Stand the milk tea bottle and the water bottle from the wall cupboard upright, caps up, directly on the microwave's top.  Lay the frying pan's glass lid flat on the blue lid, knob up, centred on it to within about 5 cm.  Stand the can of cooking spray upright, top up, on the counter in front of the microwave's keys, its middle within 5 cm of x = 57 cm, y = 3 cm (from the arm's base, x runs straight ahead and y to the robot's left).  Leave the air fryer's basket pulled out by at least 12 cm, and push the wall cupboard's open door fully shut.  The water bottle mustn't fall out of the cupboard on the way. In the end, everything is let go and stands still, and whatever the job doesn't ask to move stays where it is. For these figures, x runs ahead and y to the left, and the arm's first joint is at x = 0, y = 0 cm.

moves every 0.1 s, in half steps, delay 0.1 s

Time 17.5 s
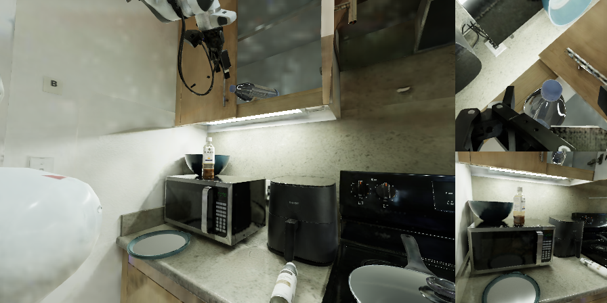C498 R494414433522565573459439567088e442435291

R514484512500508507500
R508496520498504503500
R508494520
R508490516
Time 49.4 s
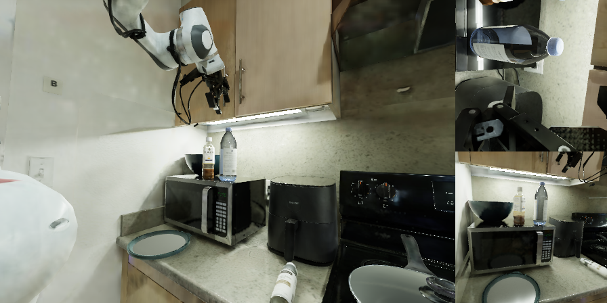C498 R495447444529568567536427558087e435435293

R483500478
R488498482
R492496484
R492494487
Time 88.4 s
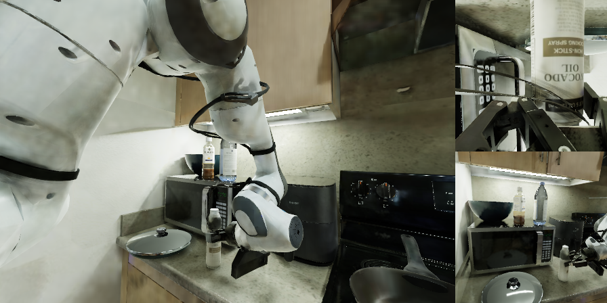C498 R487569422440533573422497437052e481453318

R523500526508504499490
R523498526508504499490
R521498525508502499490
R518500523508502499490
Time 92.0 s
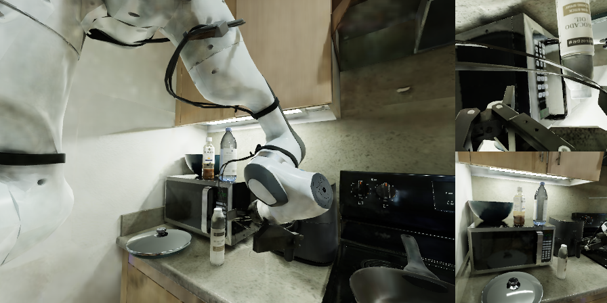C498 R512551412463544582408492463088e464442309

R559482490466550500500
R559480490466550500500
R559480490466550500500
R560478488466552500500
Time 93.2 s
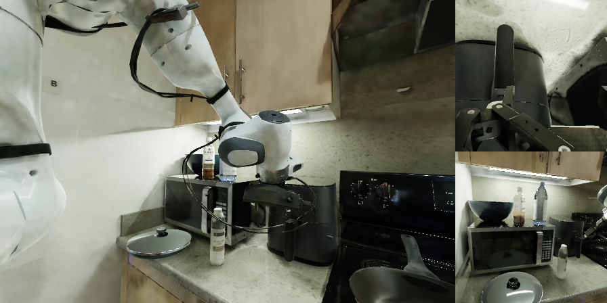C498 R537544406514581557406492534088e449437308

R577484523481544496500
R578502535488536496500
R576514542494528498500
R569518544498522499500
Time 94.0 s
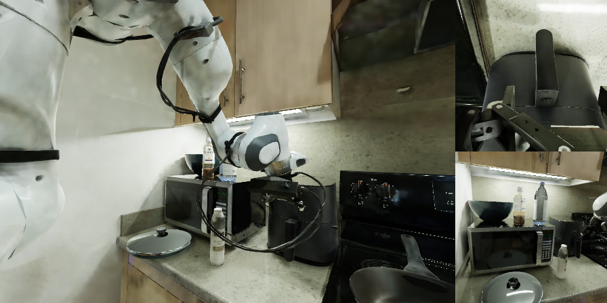C498 R550547408526589538417500556088e458440311

R529504542507504497500
R530502541508504496500
R531502539506504495500
R528502537505504496500
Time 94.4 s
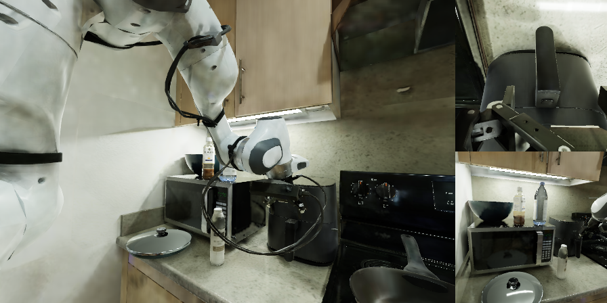C498 R551549410526589538417500556088e461442313

R526498533505504496500
R522494531507504497500
R522492528507504497500
R520490527507504497500
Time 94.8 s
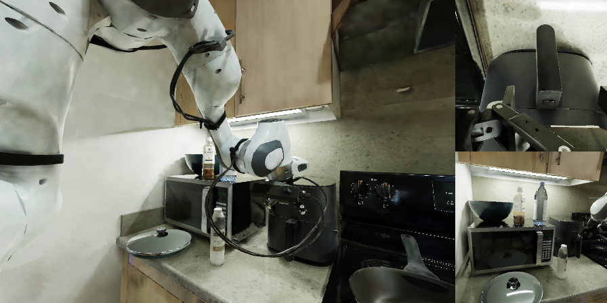C498 R552550411526589538417500556088e463442314

R519490525505504496500
R517492522505502496500
R511496515
R506500509
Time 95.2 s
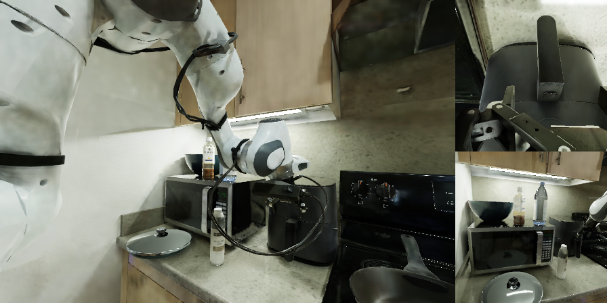C498 R554549414528588539418500557088e464443314

hold
hold
hold
R497498498
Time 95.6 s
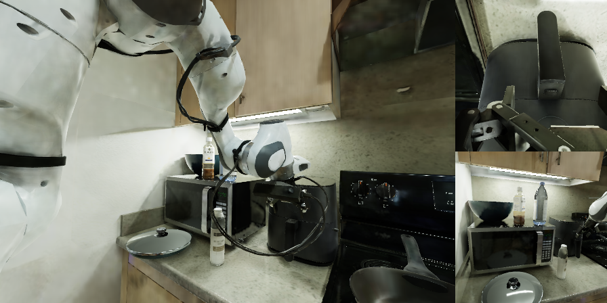C498 R555549415528587540418500558088e465444315

R497498498
R497498498
R497498498
R497498498
R498498496
R498498496
R498498496
R498498496
R498498496
R498498496
R498500496
R498500496
R498502496
R498502496
R502516504
R507530510
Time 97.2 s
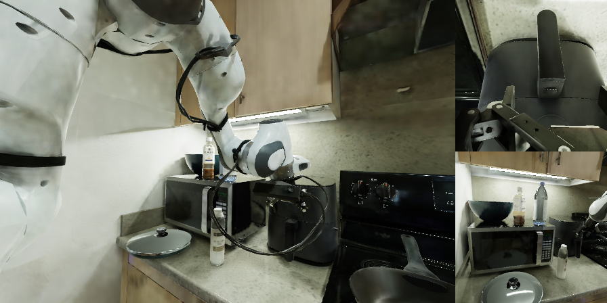C498 R555549415528587540418500558088e465444315

R513548519
R520558527
R526562533
R524546532
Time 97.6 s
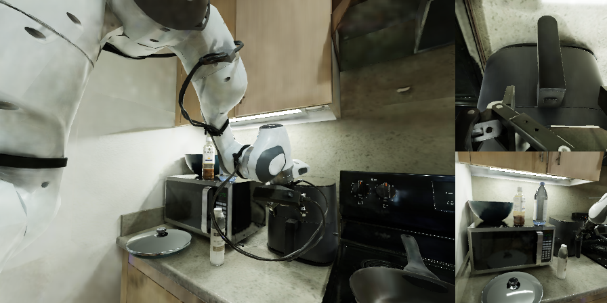C498 R555553415528588539418501557088e467445316

R526538533
R527530531
R527528531
R525528530
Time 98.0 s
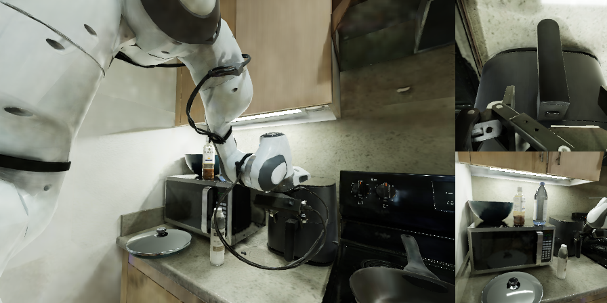C498 R556559417528588539418500557088e471447318

R523522526
R523522526
R523522526
R523522526
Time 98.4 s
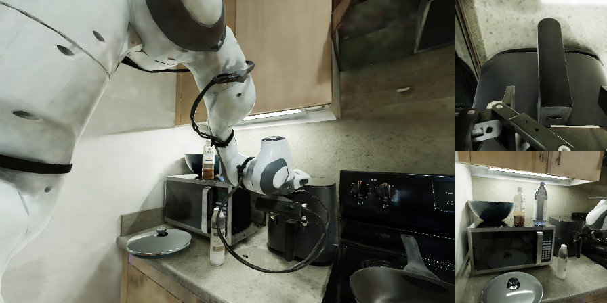C498 R557561418528588539418500557088e473449320

R521520525
R519516521
R519514518
R519512518
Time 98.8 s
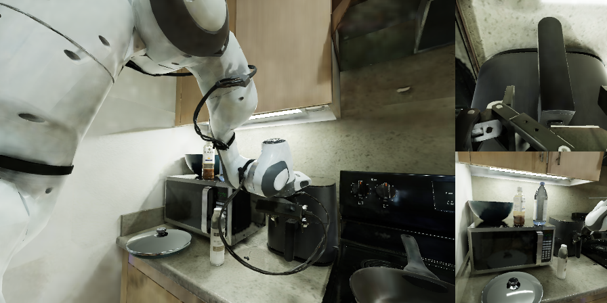C498 R557562419527588539418500557088e474450321

R517510517
R517510517
R514510518501502498460
R511510513500500500460
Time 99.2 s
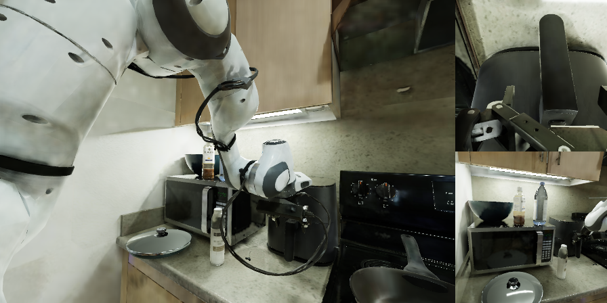C498 R558563420528587540418500557086e475451322

R507506507500500500460
R503502502500500500460
R501498498500500500460
R498496496500500500460
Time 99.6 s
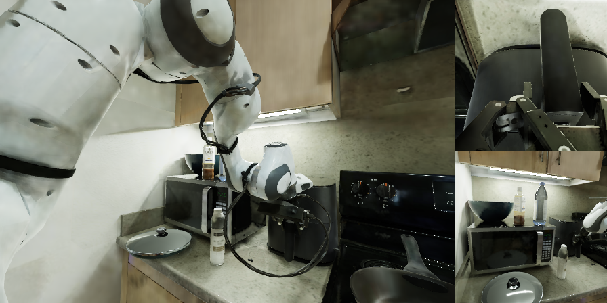C498 R560564422528587540418500557050e477452323

R497496498500500500460
R500496493500500500465
R500496493500500500465
R500496493500500500465
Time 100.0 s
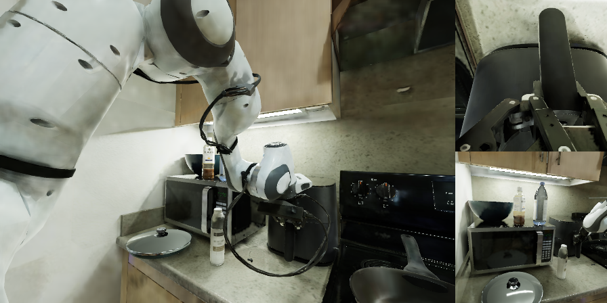C498 R559564422528587540418500557034e476452323

R487496474
R472496453
R455498429
R438498407
R444498414
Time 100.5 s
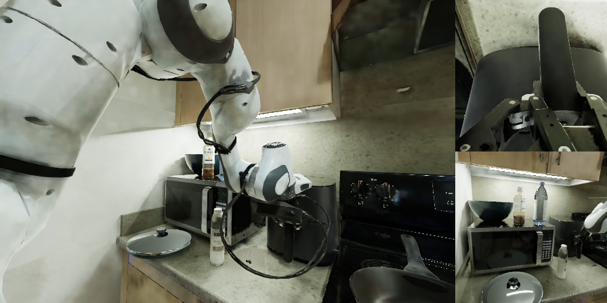C498 R558564420528587541418500557035e476451321

R439498406
R436496401
R446496413
R446496413
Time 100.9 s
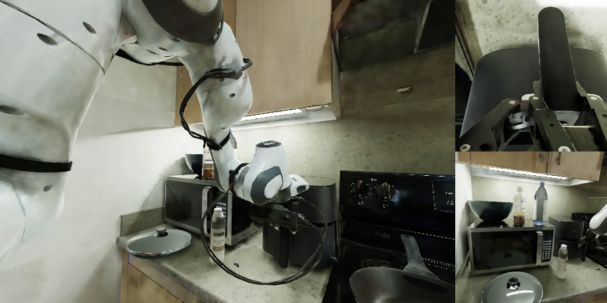C498 R551564411528587542418499557035e471447316

R450496418
R455496422
R461496431
R466496437
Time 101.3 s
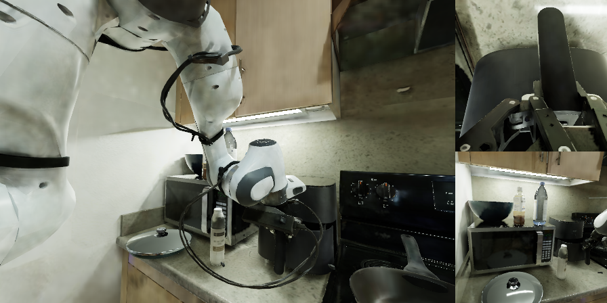C498 R545564403527587542418498557035e467443312

R472496443
R475496448
R479496453
R481496455
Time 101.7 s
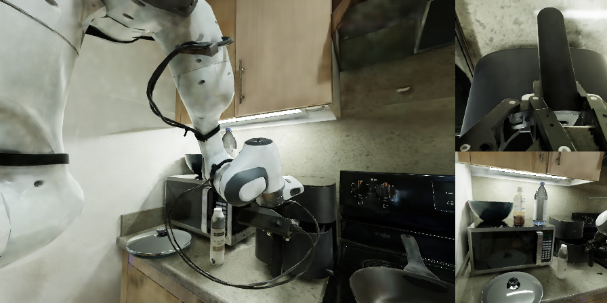C498 R542564399527587542418498557035e464442309

R483496458
R483496458
R487496464
R490496469
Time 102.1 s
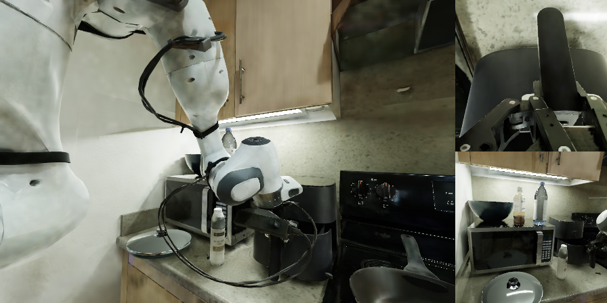C498 R540564396527587542418498557035e462441308

R494496474
R496496475
R497496476
R497496476
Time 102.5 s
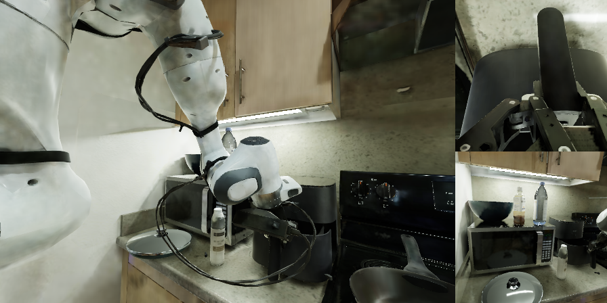C498 R539564395527587542418498557035e460440308

R499496480
R503496485
R505496489
R509496491
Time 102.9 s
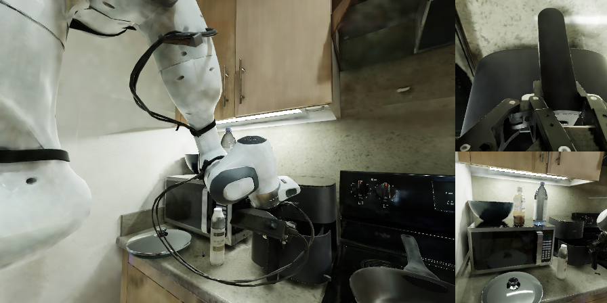C498 R538564393527587540418499557035e458440308

R507496493
R509496494
R509494494498500499540
R509494494498500499540
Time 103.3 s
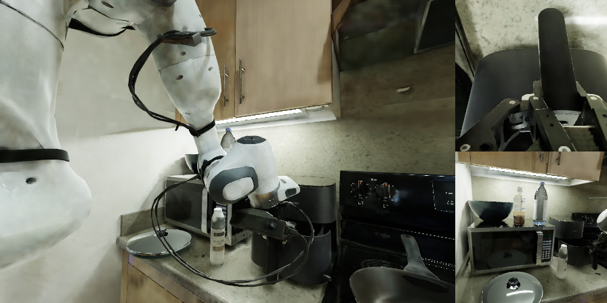C498 R537564393528587540418499557035e458439308

R507492493498500499540
R501494498500498500540
R493480503497498505535
R484466506493496510526
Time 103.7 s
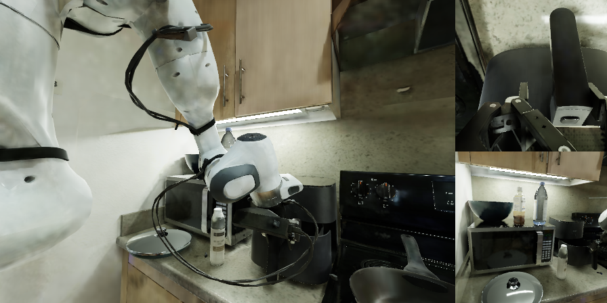C498 R540562390530587539419502559067e455439308

R477440508486496517516
R477414508482498519507
R480408508480500518500
R484412506481500516500
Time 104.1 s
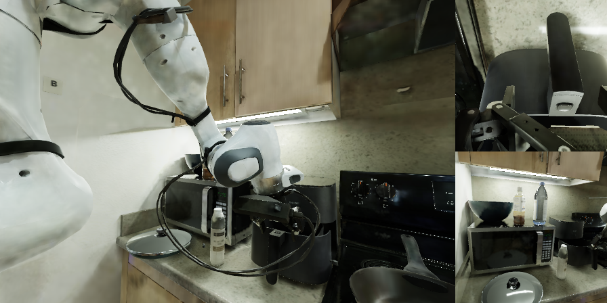C498 R538555388524591533418501557088e445437309

R487444505486502512500
R491472509493502510500
R495492511497500508500
R495502514499500509500
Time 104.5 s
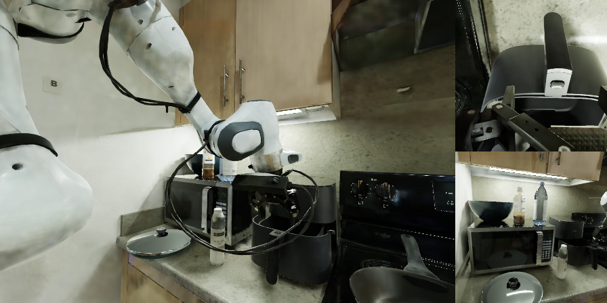C498 R537546387522594527418503558088e435437310

R497504515499500509500
R497504518500500507500
R498502520501498506500
R499502519503498507500
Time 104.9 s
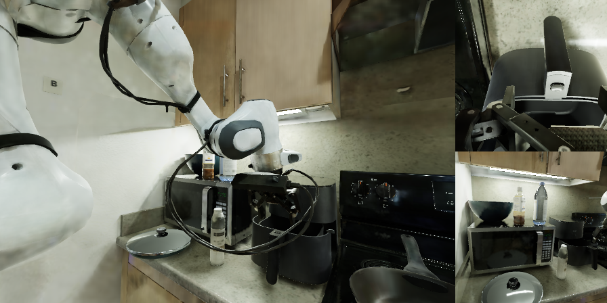C498 R536546387521594526419503558088e435437310

R498502516
R499502512
R500502507
hold
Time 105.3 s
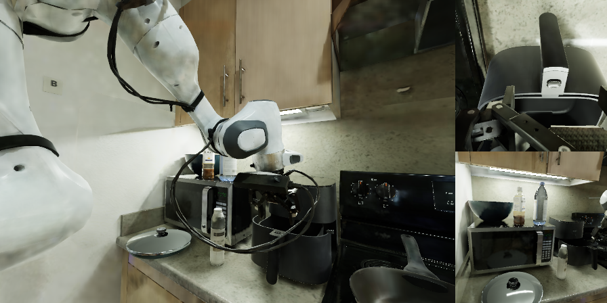C498 R536546389518595527418500557088e438437309

hold
hold
R500498497
R501498496
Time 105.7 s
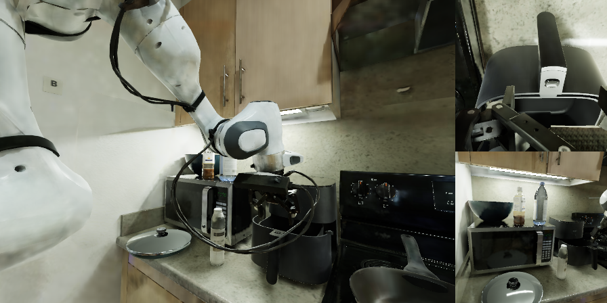C498 R536547389518595527418499557088e439437309

R501498496
R501498496
R500498497
R500498497
R500498497
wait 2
R498502496
R498502496
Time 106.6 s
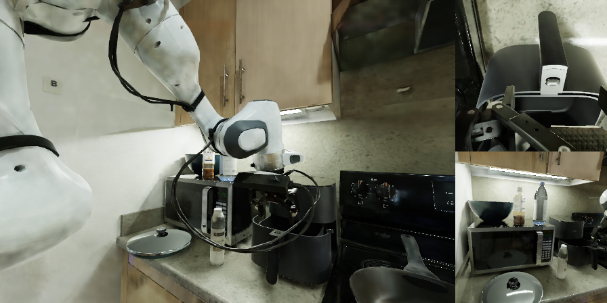C498 R536546389518594527418500557088e438437309

R497504498
R497504498
R497502498
hold
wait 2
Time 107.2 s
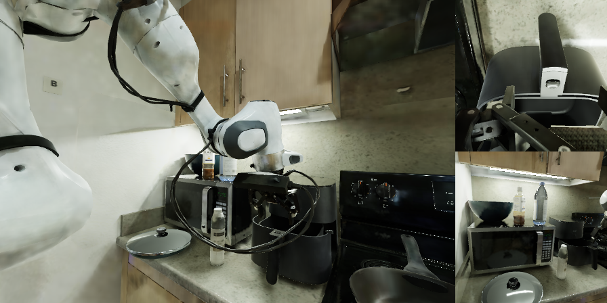C498 R536546389518595527418500557088e438437309

hold
hold
hold
hold
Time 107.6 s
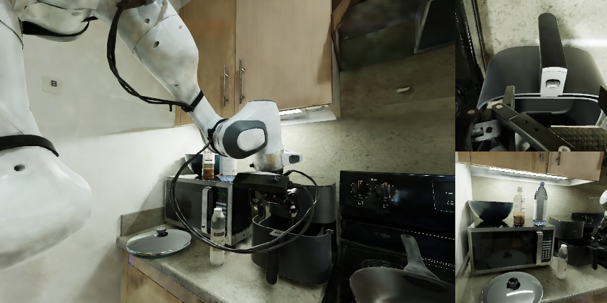C498 R536546389519595527418500557088e437437309

hold
hold
hold
hold
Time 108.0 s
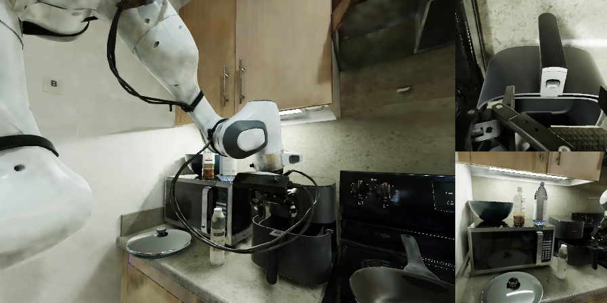C498 R536546389519595527418500557088e437437309

done
